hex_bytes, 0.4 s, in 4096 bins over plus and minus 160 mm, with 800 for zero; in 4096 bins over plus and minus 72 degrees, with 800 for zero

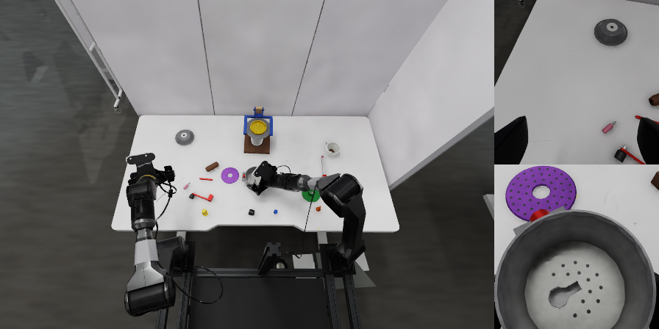R 44 1006 471, -59 70 40, 57 1 82, 91. L -316 796 394, -17 74 65, 97 1 24, 84. Camera 1043, 1 88 47, 100 -1 0

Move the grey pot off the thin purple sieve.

8C08356B77EE7F88147D880080080080080080026C
